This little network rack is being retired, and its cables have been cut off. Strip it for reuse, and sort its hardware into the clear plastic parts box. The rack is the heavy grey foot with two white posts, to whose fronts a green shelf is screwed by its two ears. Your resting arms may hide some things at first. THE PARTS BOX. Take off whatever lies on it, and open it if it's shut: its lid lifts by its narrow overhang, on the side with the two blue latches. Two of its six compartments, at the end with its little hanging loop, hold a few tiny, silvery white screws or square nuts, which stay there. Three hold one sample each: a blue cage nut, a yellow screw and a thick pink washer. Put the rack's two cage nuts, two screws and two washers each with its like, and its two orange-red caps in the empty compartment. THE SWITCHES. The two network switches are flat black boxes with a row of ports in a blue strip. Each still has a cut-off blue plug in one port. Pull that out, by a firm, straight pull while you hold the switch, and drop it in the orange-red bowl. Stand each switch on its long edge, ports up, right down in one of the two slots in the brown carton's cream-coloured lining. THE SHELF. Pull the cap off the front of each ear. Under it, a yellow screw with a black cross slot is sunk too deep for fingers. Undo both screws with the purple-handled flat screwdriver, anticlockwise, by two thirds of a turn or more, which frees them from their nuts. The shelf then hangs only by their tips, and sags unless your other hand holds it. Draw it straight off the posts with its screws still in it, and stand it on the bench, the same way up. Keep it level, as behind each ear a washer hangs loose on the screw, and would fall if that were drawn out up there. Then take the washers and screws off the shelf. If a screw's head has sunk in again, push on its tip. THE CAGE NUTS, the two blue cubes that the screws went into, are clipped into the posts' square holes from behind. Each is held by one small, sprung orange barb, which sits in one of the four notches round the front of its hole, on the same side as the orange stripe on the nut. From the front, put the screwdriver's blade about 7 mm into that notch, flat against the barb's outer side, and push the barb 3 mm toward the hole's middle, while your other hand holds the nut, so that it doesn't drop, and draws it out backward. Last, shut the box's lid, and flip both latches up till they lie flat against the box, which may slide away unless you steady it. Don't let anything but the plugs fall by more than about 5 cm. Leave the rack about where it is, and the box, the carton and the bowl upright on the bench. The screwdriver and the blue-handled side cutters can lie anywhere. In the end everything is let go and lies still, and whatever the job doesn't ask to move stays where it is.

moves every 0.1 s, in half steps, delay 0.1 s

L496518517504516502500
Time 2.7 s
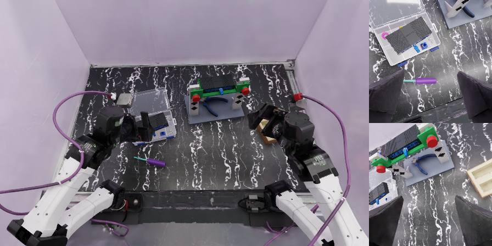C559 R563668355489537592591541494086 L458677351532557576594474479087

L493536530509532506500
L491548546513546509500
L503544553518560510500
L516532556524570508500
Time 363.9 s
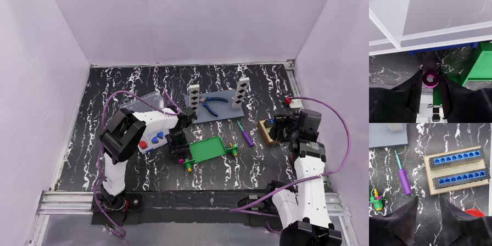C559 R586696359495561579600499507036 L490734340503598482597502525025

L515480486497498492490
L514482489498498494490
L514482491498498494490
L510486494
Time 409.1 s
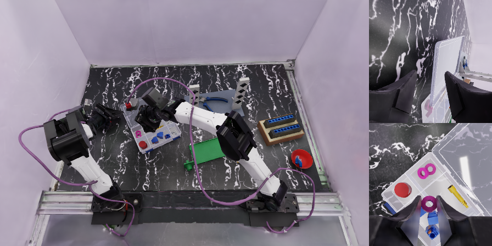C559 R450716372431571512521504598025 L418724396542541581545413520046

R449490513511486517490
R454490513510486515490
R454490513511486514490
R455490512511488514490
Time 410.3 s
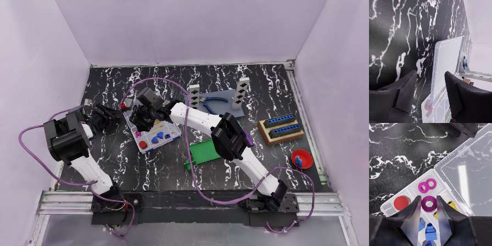C559 R443716373427567510515502599025 L418724396542541581545413520046

R477492508506492510490
R481492507505494508490
R490494504504498507490
R495494503
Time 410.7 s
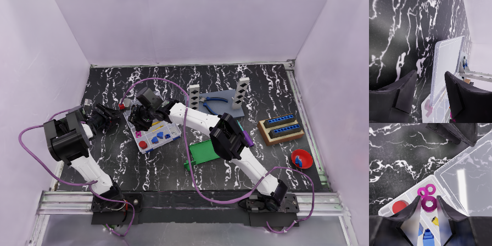C559 R440716374424565509512500599025 L418724396542541581545413520046

R499496503
R504502500
R507506496
R507506496
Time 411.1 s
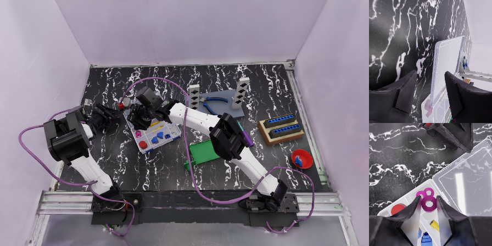C559 R439715374422562509511499599025 L418724396542541581545413520046

R505502497
R502492499
R503490501
R503490501
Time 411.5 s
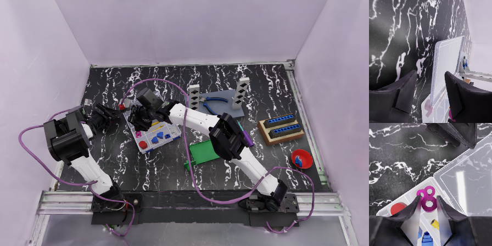C559 R440716374423563509511500599025 L418724396542541581545413520046

R503492501
R495496496
R489502493
R486510492
R484516494
R487520499
R490526504
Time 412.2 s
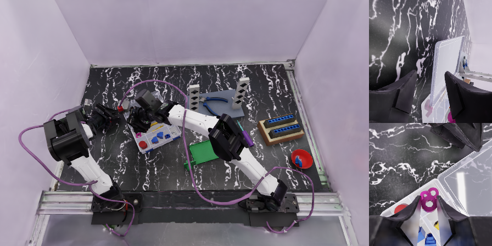C559 R438716372423563508510500600025 L418724396542541581545413520046

R494532509
R497540507
R497544507
R498546504
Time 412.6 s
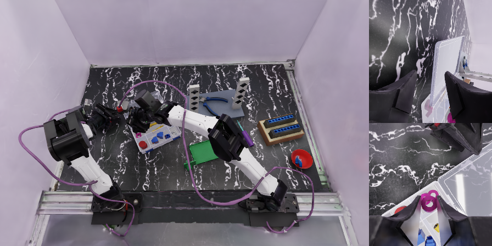C559 R438717372422562508510499600025 L418724396542541581545413520046

R498540504
R498538504
R498536504497504495490
R498534504497504495490
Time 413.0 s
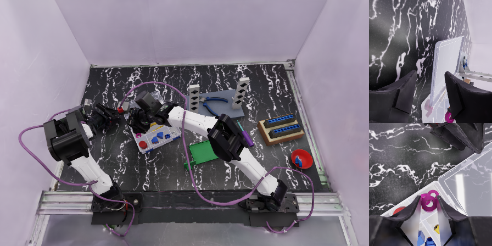C559 R438718372422562509510498600025 L418724396542541581545413520046

R498534504497504495490
R498530504
R498516504
R496496505
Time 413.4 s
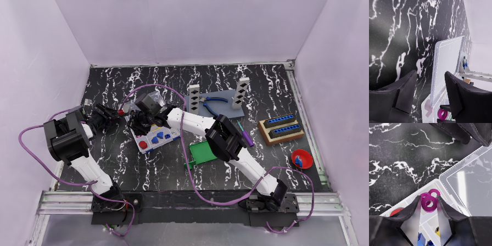C559 R438723372424565508511500599025 L418724396542541581545413520046

R496484505
R495484503
R500494500
hold
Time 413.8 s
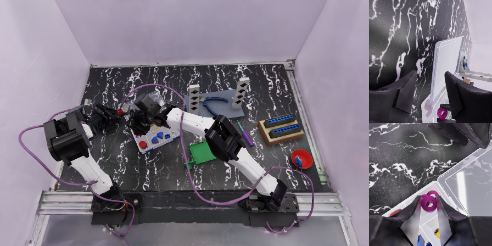C559 R437722372424564509512500599025 L418724396542541581545413520046

hold
hold
R502498499500500500514
R502498499500500500507
R502498499500498500505
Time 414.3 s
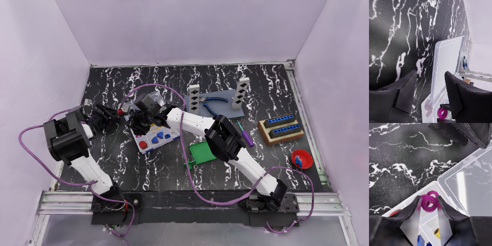C559 R437722373424564509512499599030 L418724396542541581545413520046

hold
hold
hold
hold
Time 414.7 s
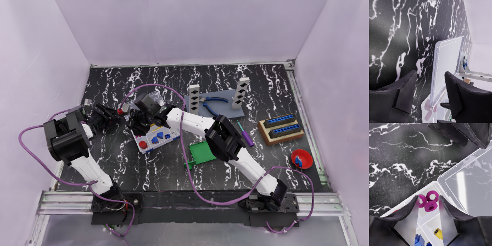C559 R437722373424564509512499599032 L418724396542541581545413520046

hold
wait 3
R506472498
R512446497
R525428494500500500500
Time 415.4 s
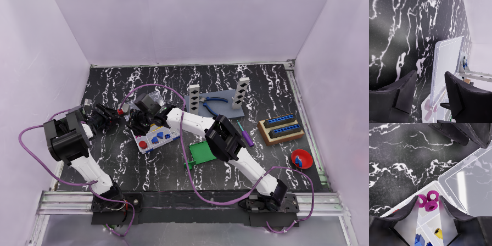C559 R438723372424565509511500599032 L418724396542541581545413520046

R533408496502502503500
R537406495504506507500
R542422492503508505500
R550454492502512503500
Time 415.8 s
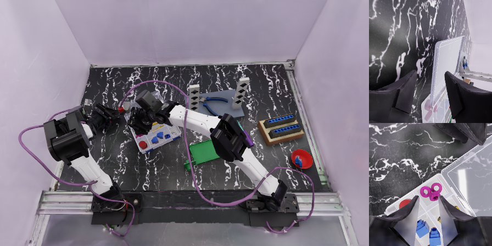C559 R442714369425565508511501599032 L418724396542541581545413520046

R553476497501518502500
R567486498500524500500
R577474501501530502500
R562464508504528507500
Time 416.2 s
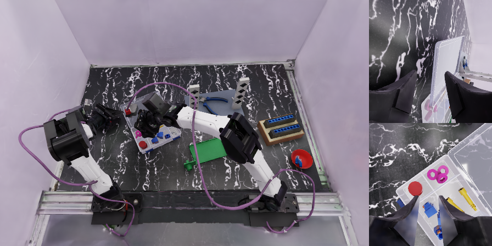C559 R451714364427568509515503599032 L418724396542541581545413520046

R565454513507530507500
R566456515508534509500
R584470509505536504500
R562476513503530505500
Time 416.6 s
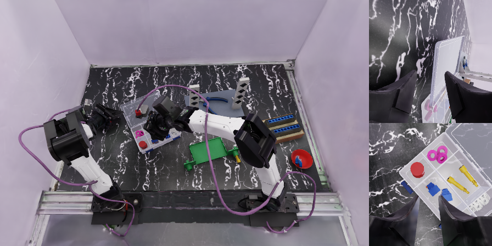C559 R462711361429569516525502597032 L418724396542541581545413520046

R562472515503530505500
R566474515503532505500
R588482504501536502500
R569482508502530503500
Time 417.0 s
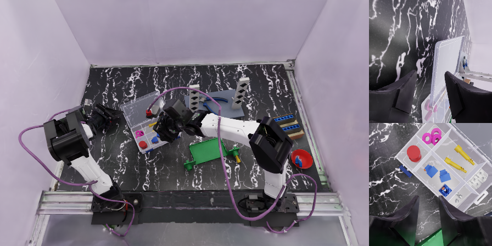C559 R473709358432569523534503594032 L418724396542541581545413520046

R567476509505530504500
R569480508504532502500
R590490500500536500500
R573488506500530500500
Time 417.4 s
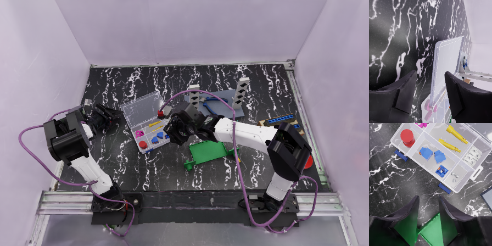C559 R483707356434569530544502590032 L418724396542541581545413520046

R574488505500532500500
R579494502499532498500
R599506492497536495500
R581504496497530495500
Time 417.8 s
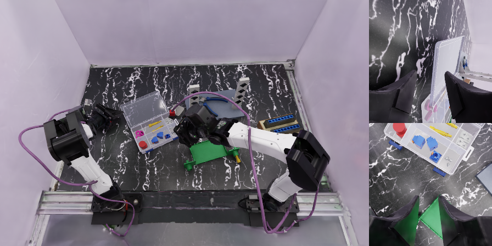C559 R493704353437568536552503585032 L418724396542541581545413520046

R579506497497532495500
R581516494496536493500
R601530484494540490500
R583524490495536492500
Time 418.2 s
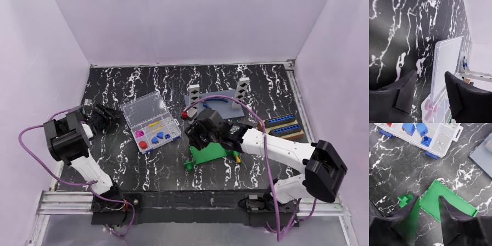C559 R504703350441569542561503579032 L418724396542541581545413520046

R582520491496538493500
R583524490496540493500
R600536482494544490500
R582530488495536492500
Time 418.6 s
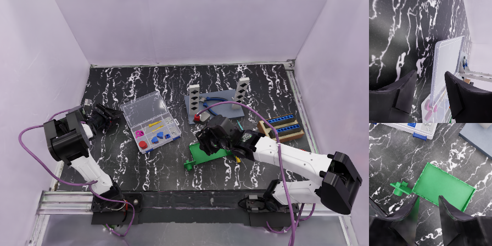C559 R515705346448570548571504571032 L418724396542541581545413520046

R583526490496538490500
R587530488496540490500
R603538480493544488500
R586530486494538490500
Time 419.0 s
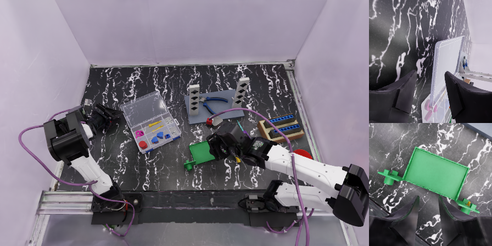C559 R525707342455571554579504561032 L418724396542541581545413520046

R586530486495538489500
R591534483494540487500
R607542475493544485500
R590532481494538487500
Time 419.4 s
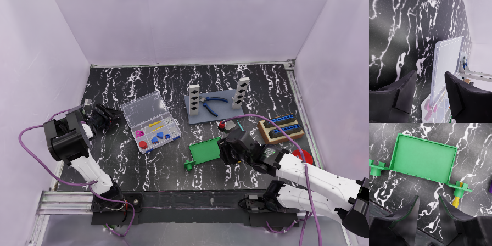C559 R535709338463573558586504550032 L418724396542541581545413520046

R583538485493536485500
R575542488493532485500
R574550486492530484500
R570544487493526485500
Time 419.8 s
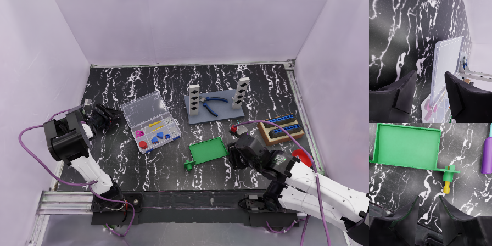C559 R544712335470574560592504540032 L418724396542541581545413520046

R553530495497522488500
R540530500498518489500
R531534504498516489500
R528538503498514489500
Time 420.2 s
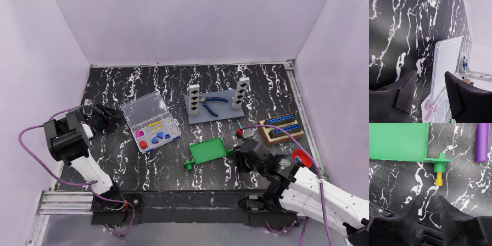C559 R549715333474575561593503535032 L418724396542541581545413520046

R523532507500512493500
R517522513503512493500
R514520515504512495500
R511520514504512495500
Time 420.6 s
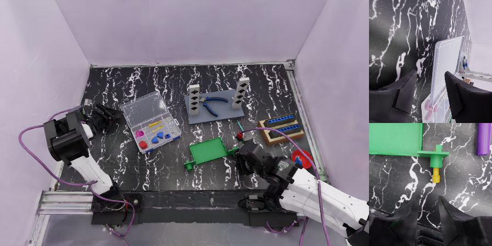C559 R551719332476577559594502534032 L418724396542541581545413520046

R513520513504512495500
R513516513504512495500
R511510514504510495500
R511506514504510495500
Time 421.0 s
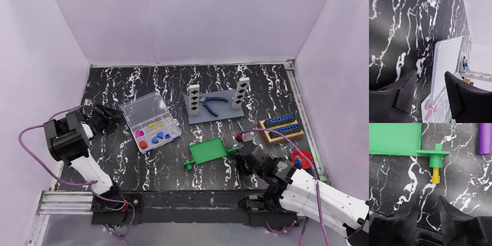C559 R551721332477577560594502534032 L418724396542541581545413520046

R511506514504510495500
R513506513503510493500
R512508511501510494500
R510506508501508497500
